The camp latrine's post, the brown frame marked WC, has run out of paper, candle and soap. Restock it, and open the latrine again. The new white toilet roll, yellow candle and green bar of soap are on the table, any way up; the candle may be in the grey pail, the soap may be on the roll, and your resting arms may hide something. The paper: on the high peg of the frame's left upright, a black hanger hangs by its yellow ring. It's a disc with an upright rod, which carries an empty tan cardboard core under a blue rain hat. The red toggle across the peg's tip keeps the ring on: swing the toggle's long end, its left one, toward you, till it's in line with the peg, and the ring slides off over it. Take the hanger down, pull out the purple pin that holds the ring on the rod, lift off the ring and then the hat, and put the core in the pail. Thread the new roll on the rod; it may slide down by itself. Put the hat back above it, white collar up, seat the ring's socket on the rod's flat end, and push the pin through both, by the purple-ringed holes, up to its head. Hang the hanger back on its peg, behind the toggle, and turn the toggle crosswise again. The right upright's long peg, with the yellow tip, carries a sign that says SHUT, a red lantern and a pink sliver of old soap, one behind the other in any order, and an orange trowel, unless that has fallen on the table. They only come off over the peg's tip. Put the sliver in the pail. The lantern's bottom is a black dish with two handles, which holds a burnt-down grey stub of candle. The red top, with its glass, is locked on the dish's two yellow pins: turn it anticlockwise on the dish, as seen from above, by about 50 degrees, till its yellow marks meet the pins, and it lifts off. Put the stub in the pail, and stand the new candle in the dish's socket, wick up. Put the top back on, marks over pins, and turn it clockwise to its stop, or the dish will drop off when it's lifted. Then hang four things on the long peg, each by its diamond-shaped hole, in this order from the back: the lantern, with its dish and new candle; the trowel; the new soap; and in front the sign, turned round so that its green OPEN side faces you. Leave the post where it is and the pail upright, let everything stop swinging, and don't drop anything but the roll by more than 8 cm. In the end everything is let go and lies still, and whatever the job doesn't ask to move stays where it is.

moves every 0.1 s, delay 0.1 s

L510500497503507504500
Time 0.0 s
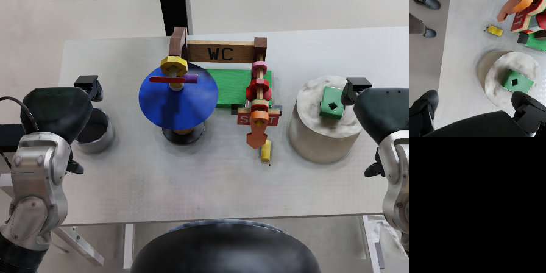C563 R552654327485598513480484597095e570642261 L453652329532594512517482597095e431642263

L520501494506513508500
L528500492509518511493
L528499493510519512493
L529498495510519512488
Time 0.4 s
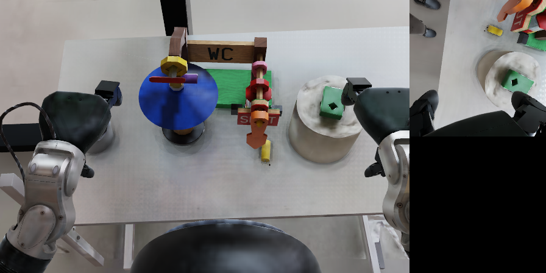C563 R552654327485598513480484597095e570642261 L460653327527595514533477592094e432643262

L530497498510519512490
L532495501510519512485
L533494503510519512489
L535495505510519512485
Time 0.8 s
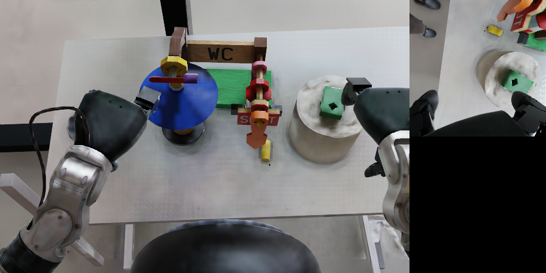C563 R552654327485598513480484597095e570642261 L470651327518596521556473578080e432642265

L535496506509519513489
L536496505508518513486
L536496504508518513490
L536496502508518513486
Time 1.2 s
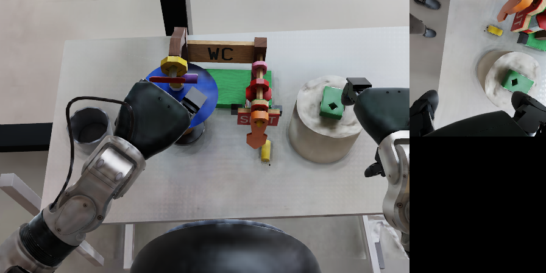C563 R552654327485598513480484597095e570642261 L484648329511595529576473559065e435641273

L535496501507518514489
L536495500507519513489
L536496499507518513493
L536496498507518513500
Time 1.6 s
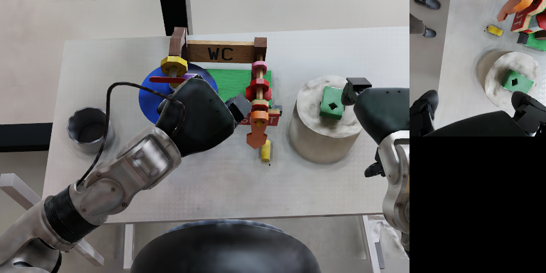C563 R552654327485598513480484597095e570642261 L497645329505593536591481537051e441639282

L536495499508518513500
L533496501508518513500
L529499502508517512500
L519501502505511509500
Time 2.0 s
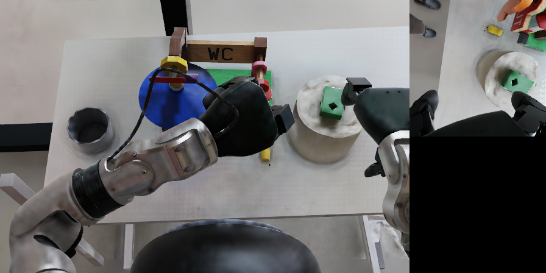C563 R552654327485598513480484597095e570642261 L510643328501590544599492513050e447635289

L513506505504509508500
L510509508505509507500
L508508509505508506500
L504508508503505503500
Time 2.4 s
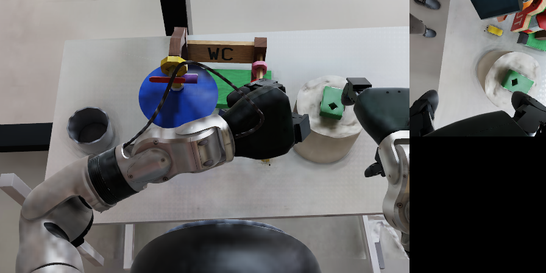C563 R552654327485598513480484597095e570642261 L515646330499587549600501500050e451632292

L502506508
L501505507
L501504506
L501504506
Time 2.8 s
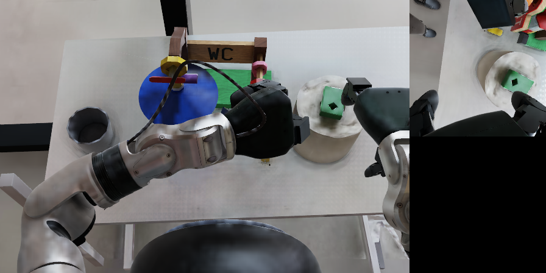C563 R552654327485598513480484597095e570642261 L516649332499587550600503497050e452632293

L501504507
L501503506
L500501504
L501498503
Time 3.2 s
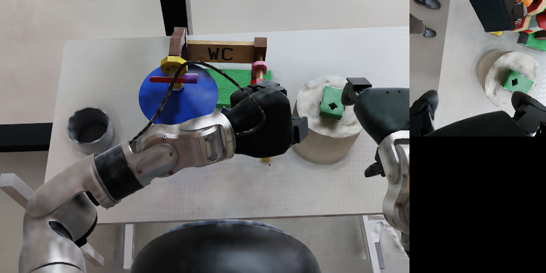C563 R552654327485598513480484597095e570642261 L516651333499587550600503496050e452632293

L501497502
L501497502
L501496502
L501497502
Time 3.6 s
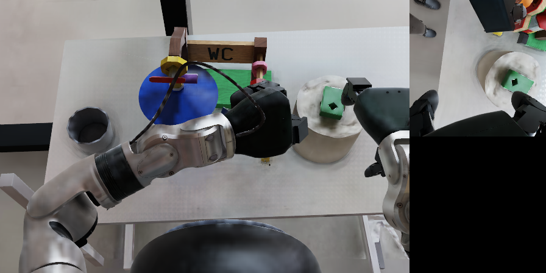C563 R552654327485598513480484597095e570642261 L516652333499587550600503496050e452632293

L500497501
L500497501
L500498501
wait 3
L499504502
L499509503
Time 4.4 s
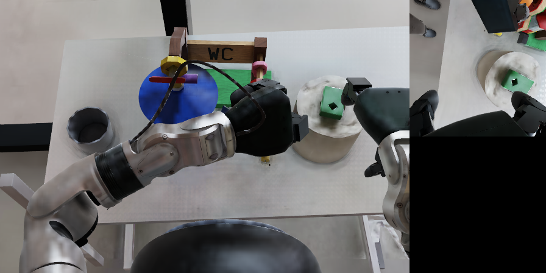C563 R552654327485598513480484597095e570642261 L516651333499586551600503497050e452632293

L498512503
L498510501
L500509501
L500509502
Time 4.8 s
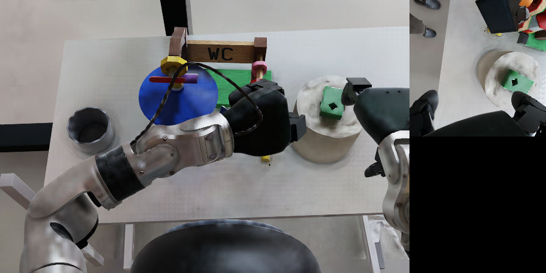C563 R552654327485598513480484597095e570642261 L515653335500586551600502497050e452633292

L500511503
L500510502
L501509502
L501507501
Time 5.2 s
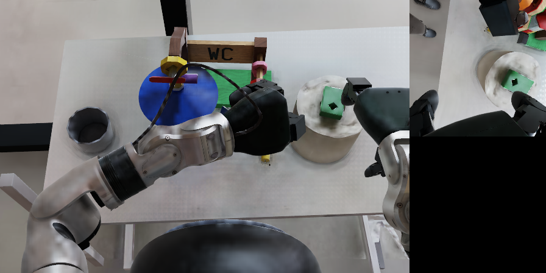C563 R552654327485598513480484597095e570642261 L516655336500586551600502497050e453634292

L500506500
L500504500
L500504499
L500503499
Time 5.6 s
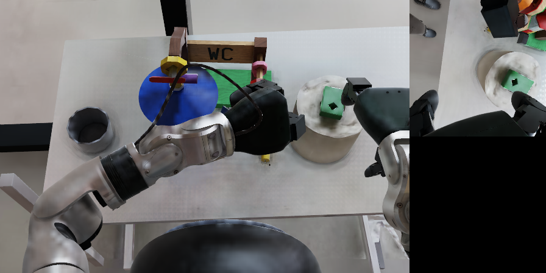C563 R552654327485598513480484597095e570642261 L516656336499586551600502497050e454634292

L500503498
L500503499
L500502499500500500460
L500501499500500500460
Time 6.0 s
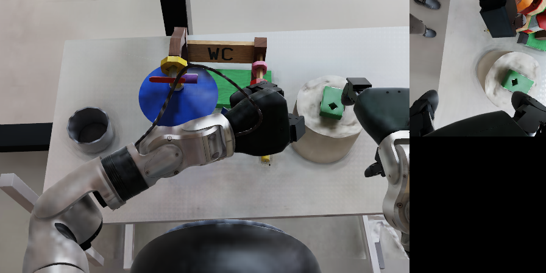C563 R552654327485598513480484597095e570642261 L516657336499586551600503497044e454634292

L500500500500500500466
L500500500500500500479
L500500500500500500479
L500500500500500500479
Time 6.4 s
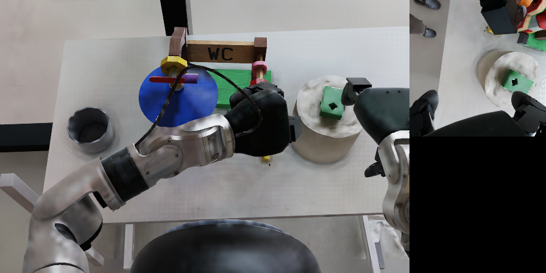C563 R552654327485598513480484597095e570642261 L516657336499586551600503497025e454634292

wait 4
L500500497
L500500494
L500499491
L500499490
L500499487
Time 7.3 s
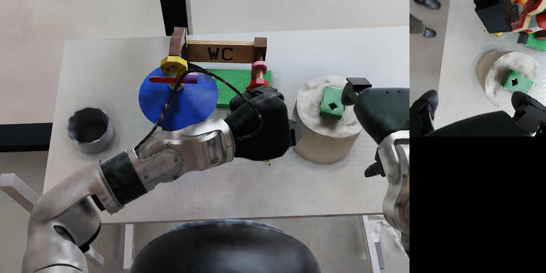C563 R552654327485598513480484597095e570642261 L516657334499586551600503497025e453635291

L499499484
L499499482
L499498482
L492499483496494496490
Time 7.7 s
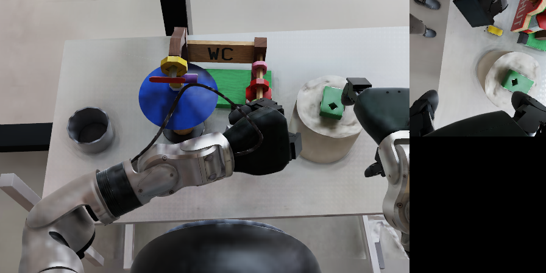C563 R552654327485598513480484597095e570642261 L515657328499586550600503497025e450637288

L485501483492488493490
L476501488490484490490
L472500493489483488490
L467501497489483488490
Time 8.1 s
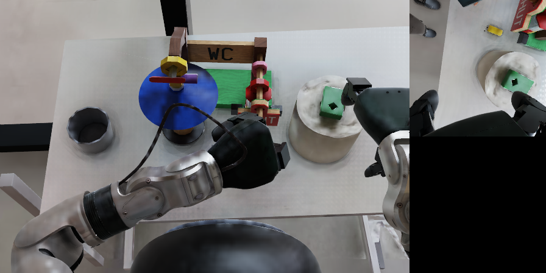C563 R552654327485598513480484597095e570642261 L508659323498591542599497512025e446641283

L465501498489483488490
L464501500489483488490
L464501500489484488490
L464502500489484488490
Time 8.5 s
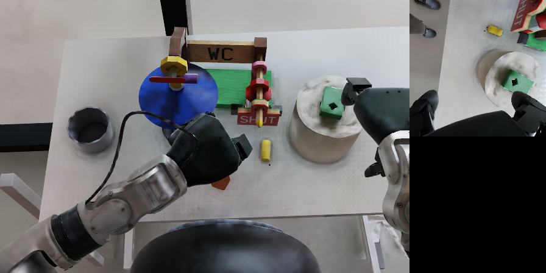C563 R552654327485598513480484597095e570642261 L495661323501596529593488534025e438642275

L463503500490483488490
L464503500490483488490
L463503501490483489490
L463504501490483489490
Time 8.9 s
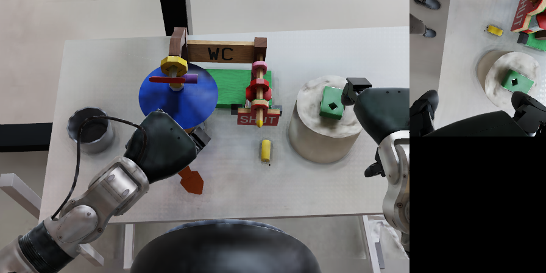C563 R552654327485598513480484597095e570642261 L481663323508598517582484555025e432641267

L463506500490482489490
L462508500490481488490
L462508500490482489490
L462508500490482489490
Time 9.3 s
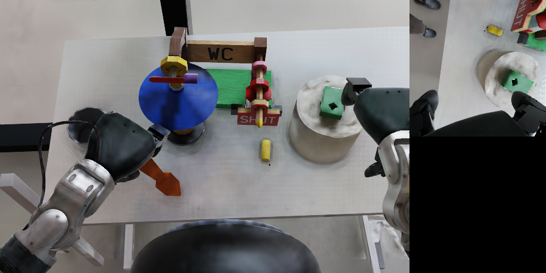C563 R552654327485598513480484597095e570642261 L468665323518598507566483573025e428639261

L462508499490482489490
L462508499490481489490
L462508499490481490490
L463508498490480490490
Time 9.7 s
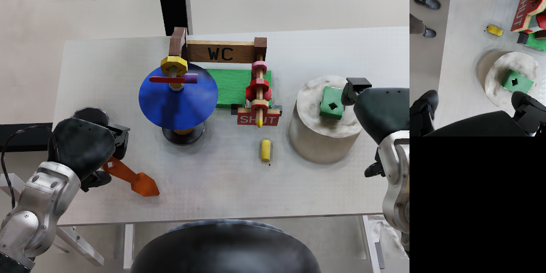C563 R552654327485598513480484597095e570642261 L456669322529596500546486588025e426637256

L464508497490480490490
L466509497490480490490
L468511497490481490490
L474516497490482491490
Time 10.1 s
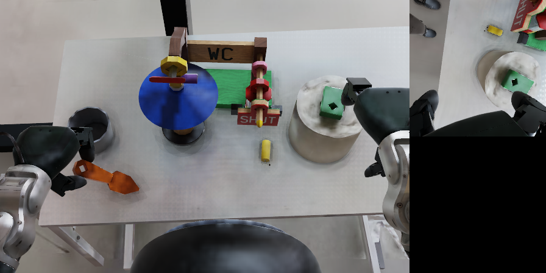C563 R552654327485598513480484597095e570642261 L444672322540591498523492597025e426637254

L480520497490483491490
L487520498494489494490
L492518498497495498490
L493517498
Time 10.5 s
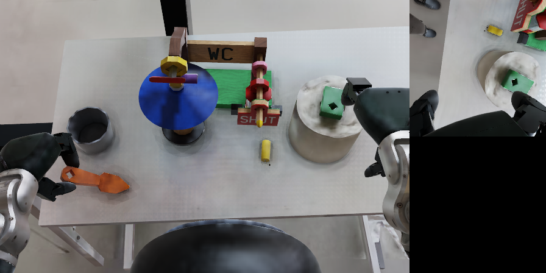C563 R552654327485598513480484597095e570642261 L438678322549587497505500600025e427639255

L493517498
L492517498
L492518496
L493518496
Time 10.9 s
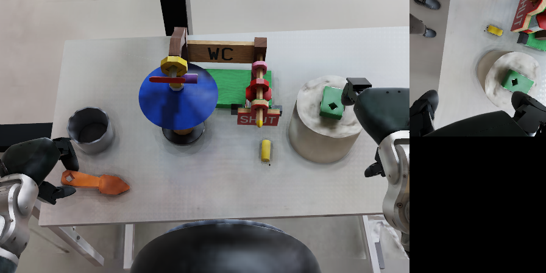C563 R552654327485598513480484597095e570642261 L437682322550587498505499600025e428640256

L494517496
L495513496
L496511496
L496510496
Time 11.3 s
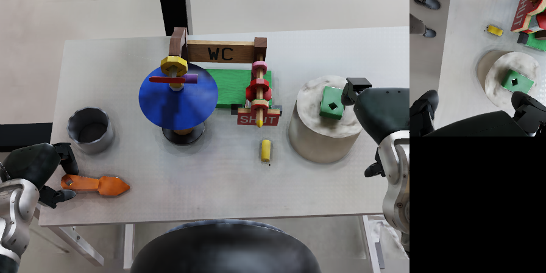C563 R552654327485598513480484597095e570642261 L435687322550587498505500600025e429642257

L496511496
L496508496
L496509496
L497509496
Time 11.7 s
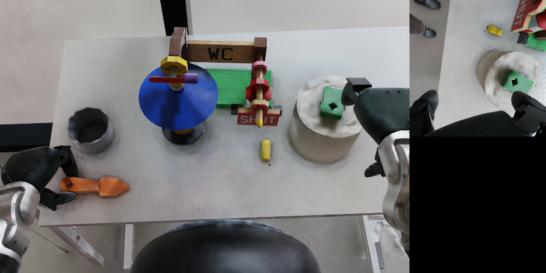C563 R552654327485598513480484597095e570642261 L435689322550587498505500600025e430642257

L497508497
L498505497
L498504496
L498504496
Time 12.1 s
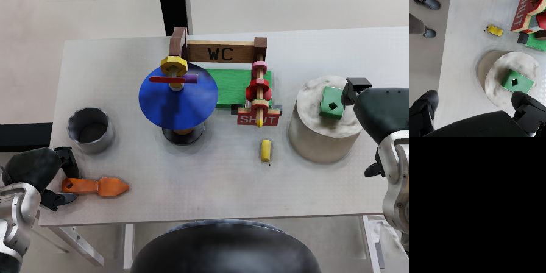C563 R552655327485598513480484597095e570642261 L435690322550587498505499600025e430642258

L498504496498500501521
L498504496498500501521
L498503496498500501518
L498504495498500500512
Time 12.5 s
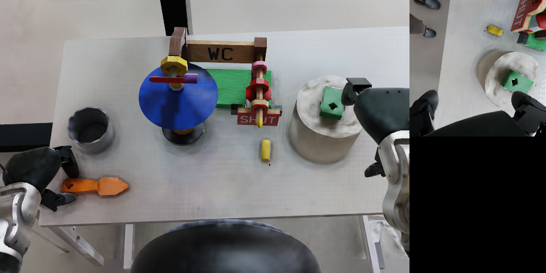C563 R552655327485598513480484597095e570642261 L435690322549587499505499600030e430642258

L498504495498499500509
L498504496498499500508
L498504496498499500508
L498504496498499500507
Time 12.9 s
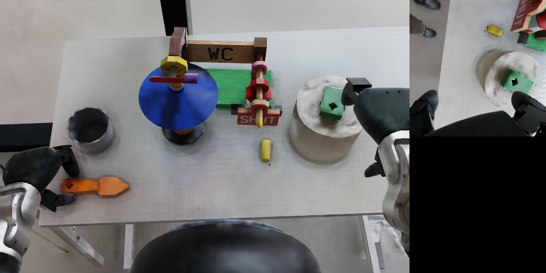C563 R552655327485598513480484597095e570642261 L435690322549587499506498600033e430642258

L499503496498499500507
L499503497498500500507
L499503497498499500507
L499503496498499500507
L500502497498500500507
L499503497498499500507
L499503497498499500507
L499503497498499500507
L498503496498499500507
L499503497499500500507
L499503497499500500507
L499503497499500500507
L500502497499500500507
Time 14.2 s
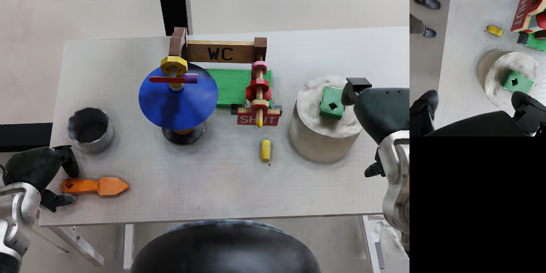C563 R552655327485598513480484597095e570642261 L435690322549587499506498600033e430642258

L500502497499500500507
L500502498499500500507
L499502498499499500507
L499502498498499500507
L499502499499500500507
L499502498499499500507
L500502498499500500507
L500501499499500500507
L499502499499500500507
L500502498499500500507
R492497503501493498500 L496494499499500500507
R484494505502485495500 L492487500499500500507
R478492507503480494491 L490480502499501498507
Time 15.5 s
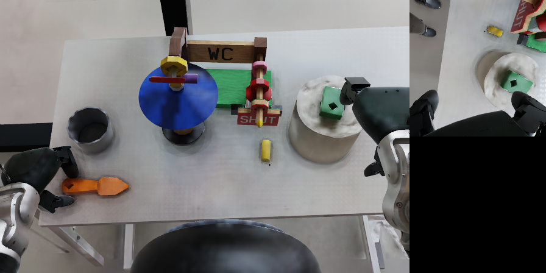C563 R550654328485598513476484596095e570641262 L434690321549587496506501600034e430642258

R477492507503479493491 L492471507502503495507
R477492507503478494486 L503461514504507492506
R478492506503478494489 L512455519505509490505
R478493505502478494484 L521456524506510488505
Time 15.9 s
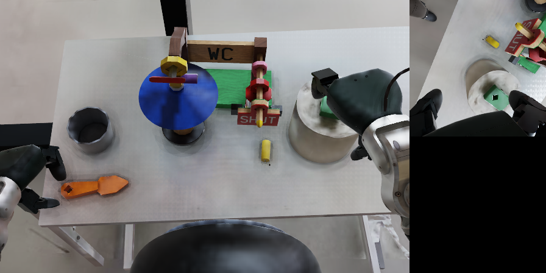C563 R543651331490598514451483586085e571638267 L431684320551585488510508599036e427638258

R477492505502479494488 L526458527506511488505
R485495504501486496492 L519469521506507491505
R488496503502488496489 L520472519505507492505
R487495504502486496490 L525470521504509490505
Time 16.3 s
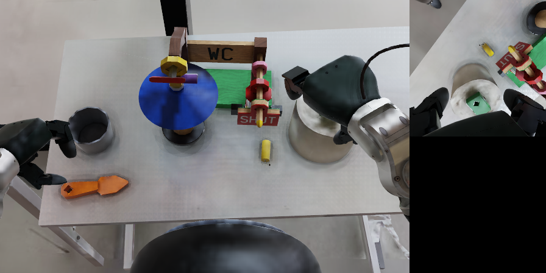C563 R536648333494599515433485572072e571635272 L437674325558579483520506598036e427636264

R487493504502487497493 L524468523505509490505
R485493504502485496488 L522471520504508491505
R482493504503482495490 L522471520504508492505
R479491505503479494486 L517476516505506493505
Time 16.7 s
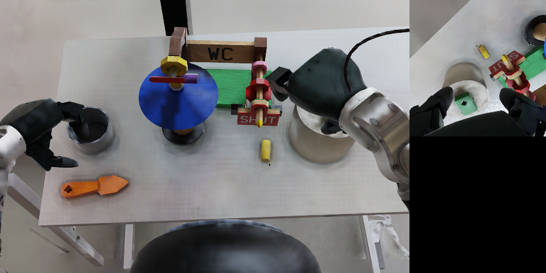C563 R531646334497598518420487559060e570633276 L444668330563574476530505595036e429635269

R478492504503479494490 L510484510505503496505
R478492503502479495494 L506488507505502497505
R478491502502479495500 L506487508506502497505
R479493503502478495500 L506486509506501497505
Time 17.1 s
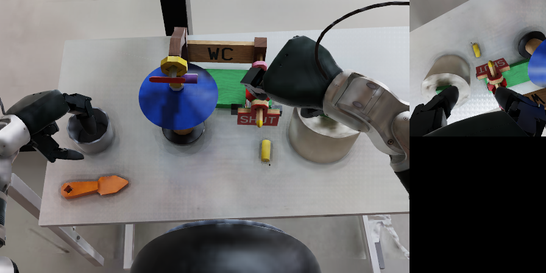C563 R523643336500598522407492537049e567628282 L446666332565572473533506594036e430635272

R479495503502478495500 L506486509507501498505
R485504504502482495500 L504488507506501498500
R491510504502486496500 L502492505504500499500
R495510504501490497500 L501495503
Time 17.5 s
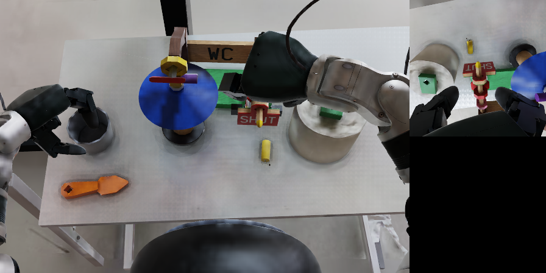C563 R517643338501597525401498513049e563624288 L448663333566571476534501594036e430634273

R497507505501494499500 L500498501
R498505504
R498505504
R497504503
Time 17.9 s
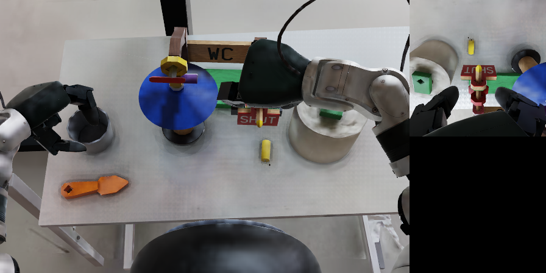C563 R517647339503597525400501506049e561624290 L448662334566572477534499594037e430634273

R498505503
R498505503
R498502502
R498499502
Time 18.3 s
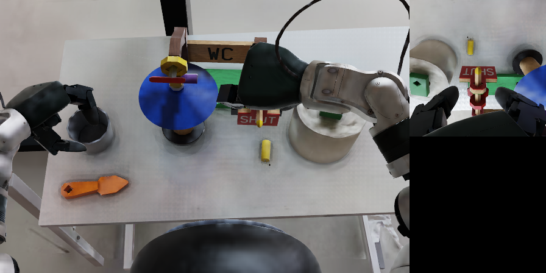C563 R516650340503597526400501506049e561624290 L448662334566572477533499594037e430634273

R498497501
R498497501
R497496501
R498496501
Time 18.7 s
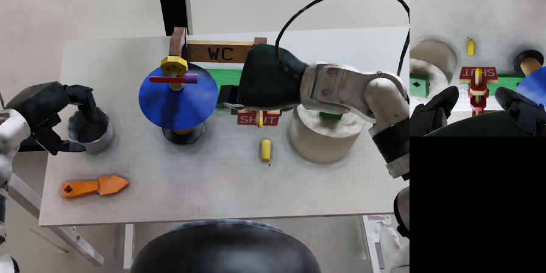C563 R517650340503597525400501506049e560625290 L448663334566572477533499594037e430634273

R498496500
R498496500
R498496500
R499497501
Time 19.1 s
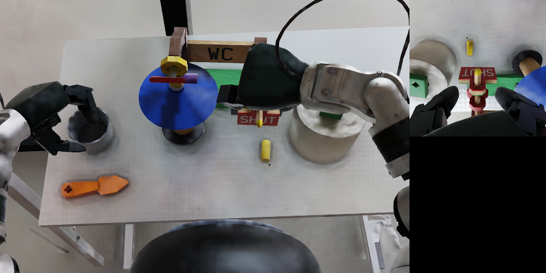C563 R516650340502597525400500506049e560625290 L448663334566572477533499594037e430634273

R499498501
hold
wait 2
R501506501
R502510501
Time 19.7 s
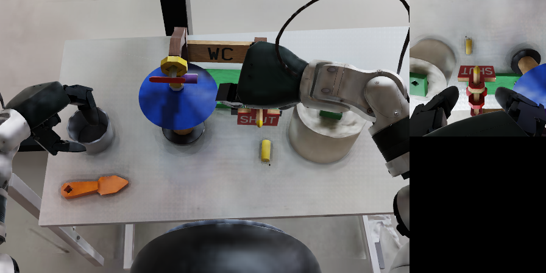C563 R516649340501597526400499506049e560624290 L448663334566572477533499594037e430634273

R503513502
R503514502
R502513502499501499500
R502513502
